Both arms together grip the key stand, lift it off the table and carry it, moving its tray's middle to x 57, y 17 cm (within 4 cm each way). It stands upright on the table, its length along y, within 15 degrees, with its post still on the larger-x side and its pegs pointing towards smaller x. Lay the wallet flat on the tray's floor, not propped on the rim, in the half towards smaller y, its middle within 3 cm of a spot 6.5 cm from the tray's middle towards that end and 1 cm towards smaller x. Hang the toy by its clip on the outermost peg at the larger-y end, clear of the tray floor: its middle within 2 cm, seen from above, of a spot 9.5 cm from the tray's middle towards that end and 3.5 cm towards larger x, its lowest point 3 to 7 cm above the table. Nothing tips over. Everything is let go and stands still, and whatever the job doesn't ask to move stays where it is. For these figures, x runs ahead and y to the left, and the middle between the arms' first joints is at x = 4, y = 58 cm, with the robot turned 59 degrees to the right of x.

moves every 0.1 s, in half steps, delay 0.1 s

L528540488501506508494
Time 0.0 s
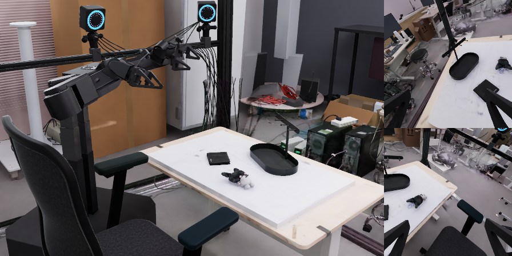C520 R468592629588536467476473407100e387585585 L503590732588533467456531416099e471586819

L557582475501510515494
L579614483500506523490
L582610486501504525493
L585600487501502521490
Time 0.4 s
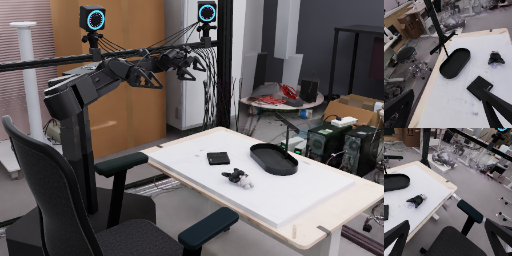C520 R468592629588536467476473407100e387585585 L512605726581541458445527421088e473595819

L584604485501504521494
L584608485500506523490
L584608481499506522493
L586606480501504521490
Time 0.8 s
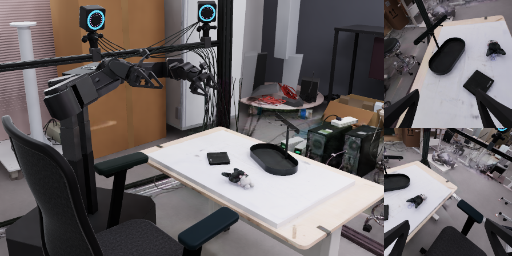C520 R468592629588536467476473407100e387585585 L526624721571551452436519426074e475605818

L584610479502504523494
L584610481501504521490
L583616483502504523493
L584620485504504522490
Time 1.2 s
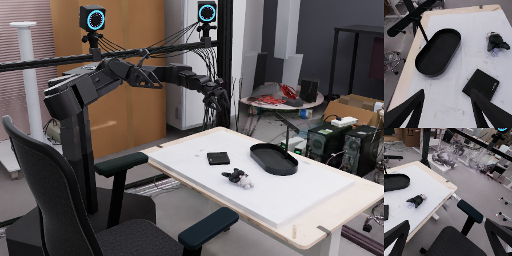C520 R468592629588536467476473407100e387585585 L540642715560559445428510432060e480612810

L584622485504504522494
L583622477504502518494
L583620470505498513500
L574618457506496511500
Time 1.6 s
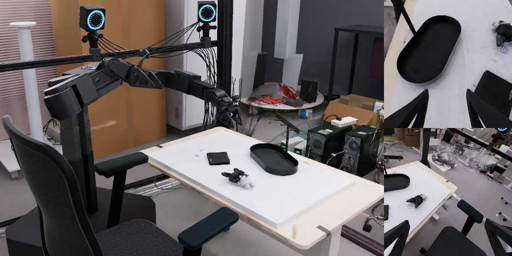C520 R468592629588536467476473407100e387585585 L555662707549564441422502437049e485618797

L570614447505494507500
L544576474506494504500
L520544508508492504500
L509518526
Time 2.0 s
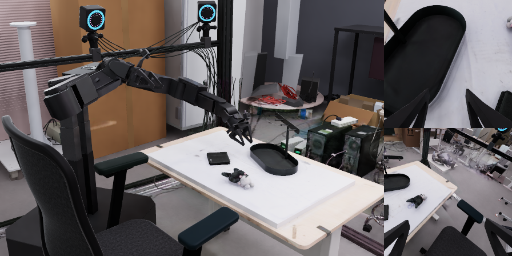C520 R468592629588536467476473407100e387585585 L564676696547566441422499437048e490623777

L506514523
L502514512
L501514508
L501514508
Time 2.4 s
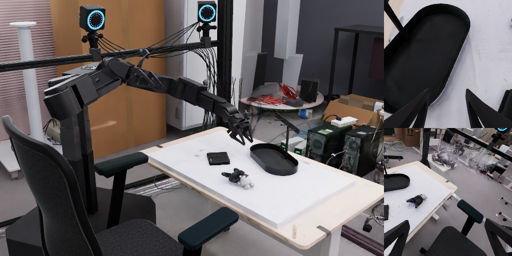C520 R468592629588536467476473407100e387585585 L565677698548566443423500436048e490623778

L498512505
L496508501
hold
hold
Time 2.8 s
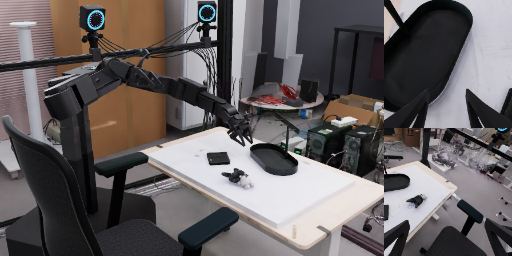C520 R468592629588536467476473407100e387585585 L565678699548567443423500436048e490623778

hold
L509516495
L517530488
L521540488
L507526485
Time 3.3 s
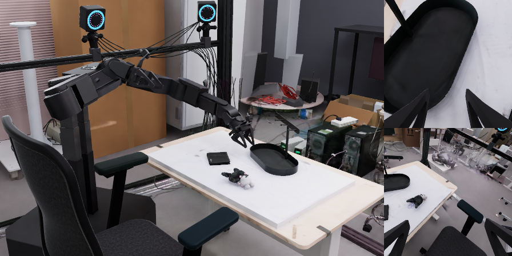C520 R468592629588536467476473407100e387585585 L568681699548567444423501436048e490624775

L508518487
L512512487
L513514489
L506512481
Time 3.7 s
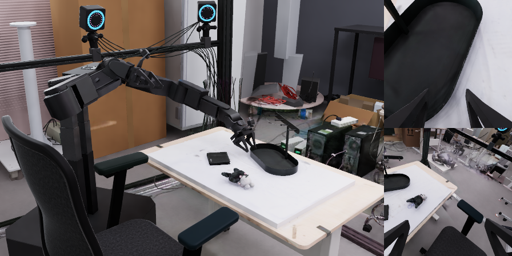C520 R468592629588536467476473407100e387585585 L570685697548568444424501435048e490626769

L507510483
L508512487
L509512488
L505510490
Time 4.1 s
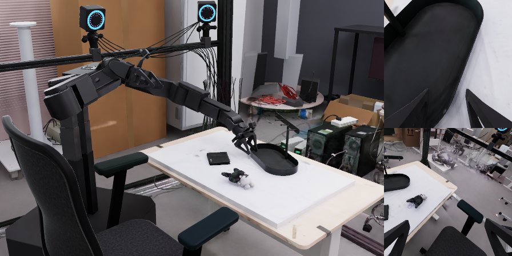C520 R468592629588536467476473407100e387585585 L571687695548567443423500436048e490626764

L501508491
L497506492
L497506492
L497506492
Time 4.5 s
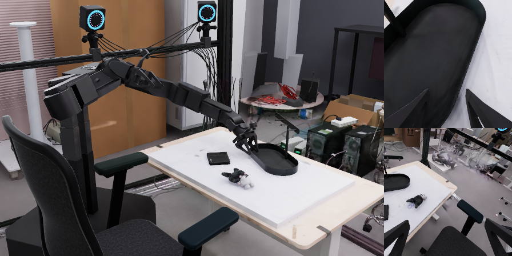C520 R468592629588536467476473407100e387585585 L572687695548567444424500435048e490626762

L497506492
L495506493
L495504493
L493504492
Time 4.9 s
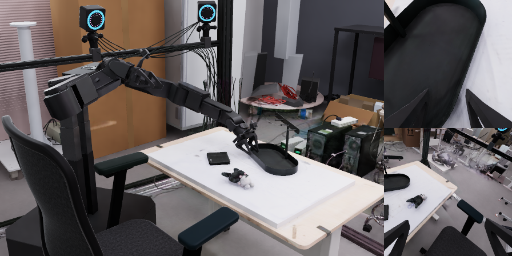C520 R468592629588536467476473407100e387585585 L572687695549567444424501435048e490626762

L495504493501504502460
L493504492501504502460
L497504492500500500467
L500500500500500500484
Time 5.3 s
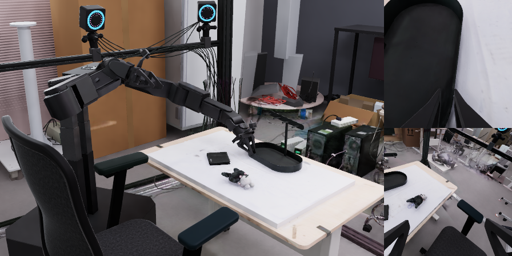C520 R468592629588536467476473407100e387585585 L571687692547567442422500438011e490626761

L500500500
L497500497
hold
L492500484500492500496
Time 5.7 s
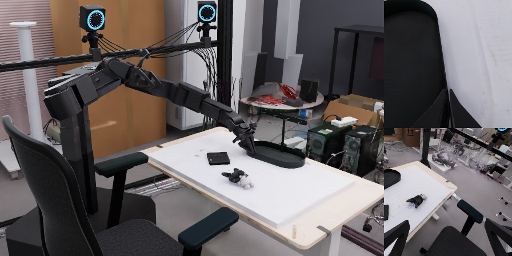C520 R468592629588536467476473407100e387585585 L572687693548567443423501437005e490626761

L487502469500482500496
L474502450496482501496
L466504440495486504496
L460506429493488505496
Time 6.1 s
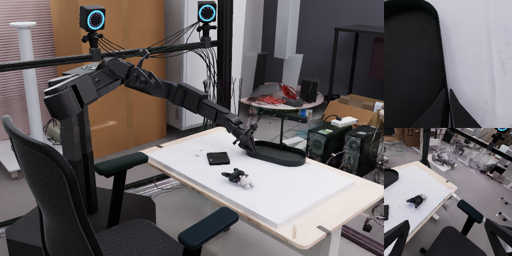C520 R468592629588536467476473407100e387585585 L573687692557568454434504425005e490627760

L457506420493488505496
L459506432493498505496
L456508431493500505496
L459508434495496504496
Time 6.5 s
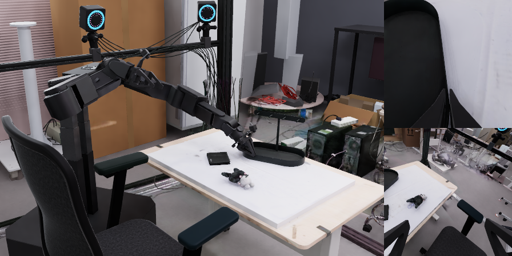C520 R468592629588536467476473407100e387585585 L571687687563568462445504417005e489629756

L459508432493498505496
L462508441493504505496
L464508447493504505496
L467510450495500504496
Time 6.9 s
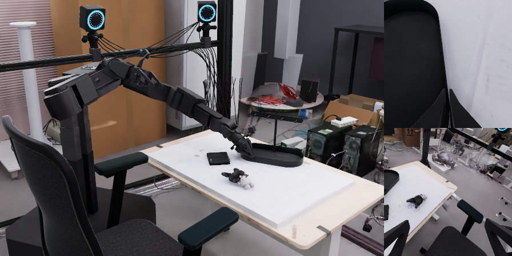C520 R468592629588536467476473407100e387585585 L570687682565567465450504414005e488630752

L500500500500500500496
L500500500500500500496
L502500506
hold
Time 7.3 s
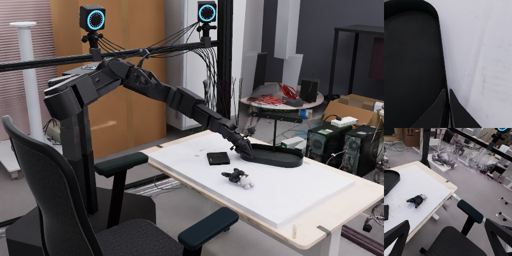C520 R468592629588536467476473407100e387585585 L569687681565567466451504413005e488630751

hold
hold
L488498496498498501496
L481500494498496501496
L478500491498498501496
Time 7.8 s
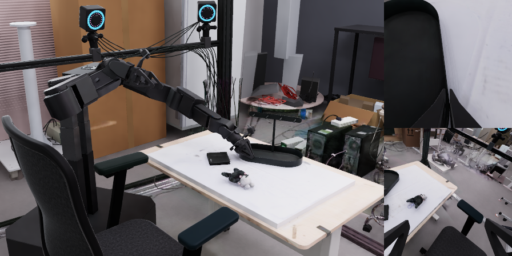C520 R468592629588536467476473407100e387585585 L568687681567567468453504412005e488630751

L481500490
L483500487
L481500488498500501496
L477500483
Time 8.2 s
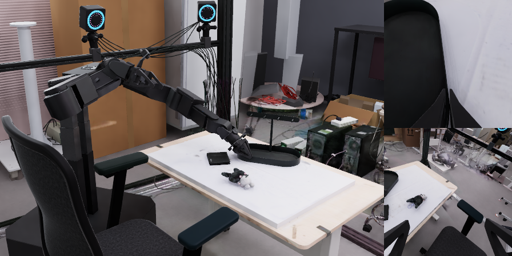C520 R468592629588536467476473407100e387585585 L566687682568567470456505410005e488631752

L474500482498502501496
L477500483
L481500481
L486500484
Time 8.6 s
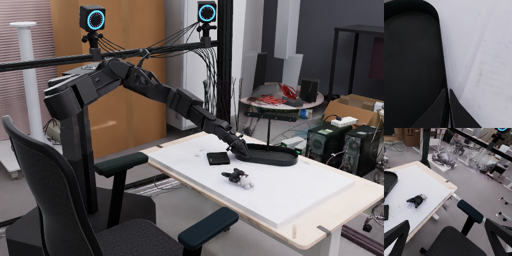C520 R468592629588536467476473407100e387585585 L564687681568567472458505409005e488632753

L489500487
L489500487
L489500487
L490500491
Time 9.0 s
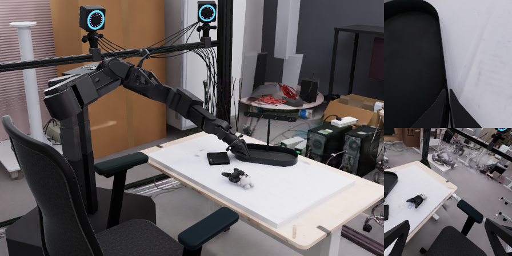C520 R468592629588536467476473407100e387585585 L564687681568567472458505410005e488632753

L493500492
L495500491
L495502493
L495500493
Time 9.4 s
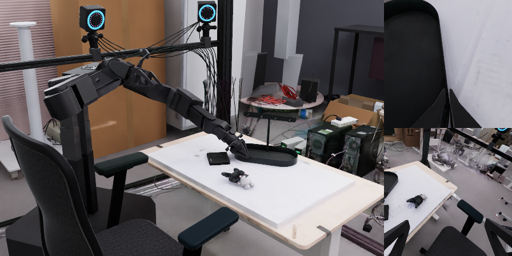C520 R468592629588536467476473407100e388586585 L564687681568567471457505410005e488632753

L495500493
L495500493
R535522528485490495460 L495502493
R569544558471478491460 L496500495
R590582579466474501460 L496500495
R590576568468478499462e595514534 L496502495
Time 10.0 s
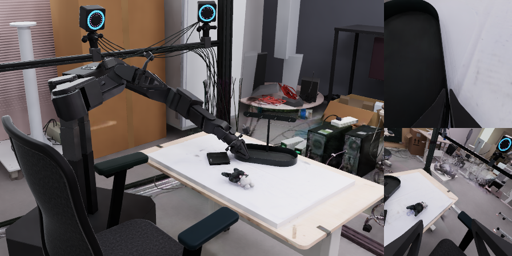C520 R476594637593524473483461410056e396587587 L563687681568567471457504410005e488632753

R588570562467478497478e585514536 L499500496
R590566561464480494494
R591576559467482497500
R592576561467480497500
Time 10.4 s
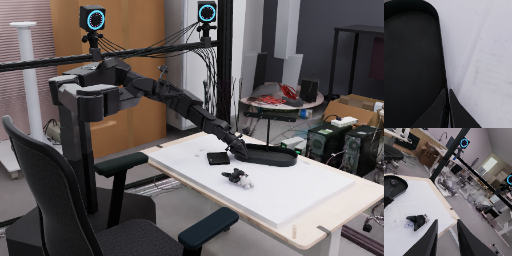C520 R493605652598511486496439421025e412590594 L563687681568567471457504410005e488632753

R557546529480492499500
R525524498
R506504492
R504504492
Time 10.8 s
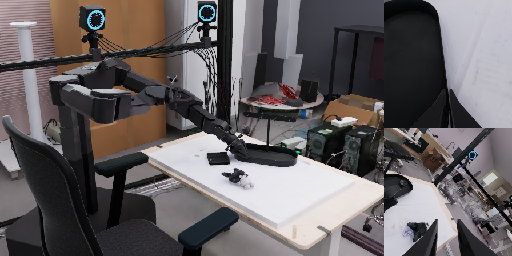C520 R502613659599508493501430428025e421593599 L563687681568567471457504410005e488632753

R504504492
R504504492
R502504495
R501504496
R501504497
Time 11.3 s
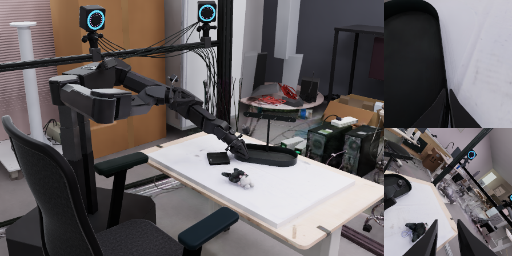C520 R502613658599508492500430429025e421593599 L563687681568567470457504410005e488632753

R501504497
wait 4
R521514516493494498500 L499500496500498500522
R542526534483486495500 L499500496500498500522
R554538544479486495500 L500500500500500500516
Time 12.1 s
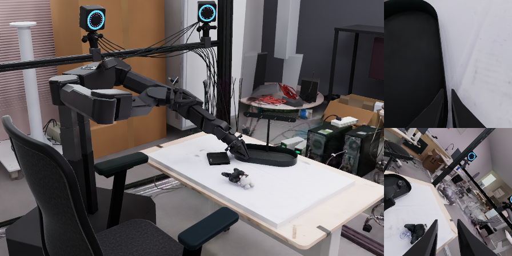C520 R505614659600506494500428431025e422594600 L562687679567567470456504410017e488632753

R554536551479486495500 L509498514
R553534549479484495500 L480456533
R500500500500500500500 L500500500500500500500
R500500500500500500500 L500500500500500500500
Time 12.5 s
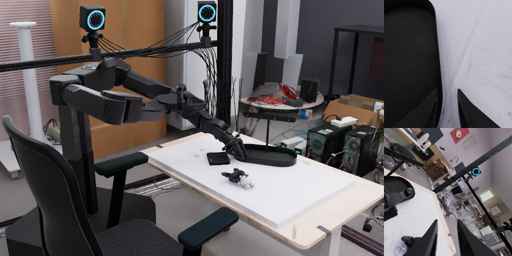C520 R514621666600503502504419441025e429596605 L559686679566568469455503411026e488632754

R500494517497490497500 L504512522506484506500
R503496520 L503494514
R501496515 L510494518
R500494513 L511496519
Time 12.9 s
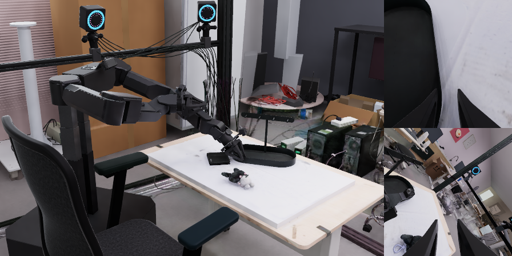C520 R514621666600503503504419441025e429596605 L558687677566569471457503410026e487633753

R500494513 L512496517
R519506529492490494500 L511480526
R538520542482484492500 L510464535
R551534541478486493500 L482428545
R551540535479486495500 L451402547
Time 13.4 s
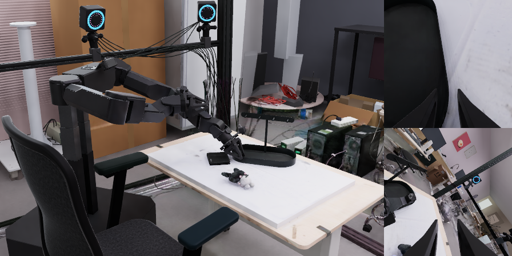C520 R518622672599499512505415448025e432597608 L556686682564572473459503409026e488632758

R550536533479486495500 L453368534497506492500
R551532531480488492500 L469348521497508491500
R552534532480486492500 L486340526497506491500
R551540535479486495500 L489350536499504492500
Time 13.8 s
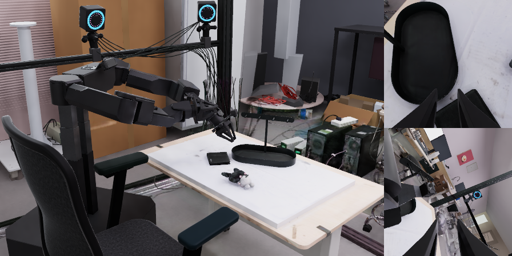C520 R527629680597496524506408462025e439599616 L547666691563572473458503409026e490623772

R550536533478488493500 L501358551499498492500
R552532532480486492500 L505362551498498494500
R553534534480486492500 L547398560499492504500
R553536530478488493500 L589430572501484510500
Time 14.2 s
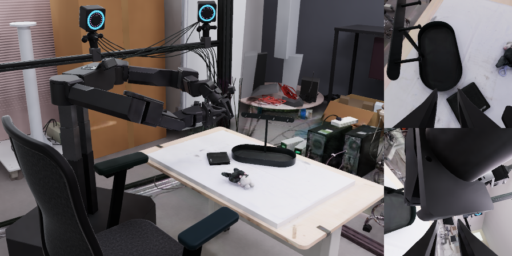C520 R537635689593496537505403477025e445601625 L545644699562573472456503410026e490610781

R552538532478488493500e527532546 L629460588503472514500
R552532532478488491500e526536548 L640472595501470515500
R552532528483490493500 L596474568498476507500
R555526529482488492500 L544472529497484499500
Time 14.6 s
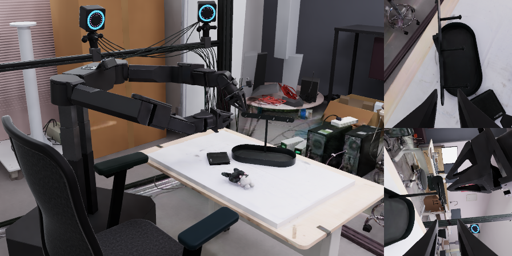C520 R546643697587498549502400493025e450607634 L564641712556581481465502406026e490603782

R536512517489494493500 L513472502
R518508498 L508472497
R502506493 L510472503
R502504493 L510472505
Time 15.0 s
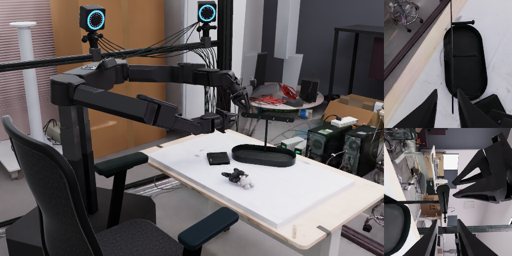C520 R551645701585498553499400499025e453609642 L566640714556581482468501405026e490603781

R501504496 L510478503
R501504496 L508488504
R501504496 L503496503
R499504496
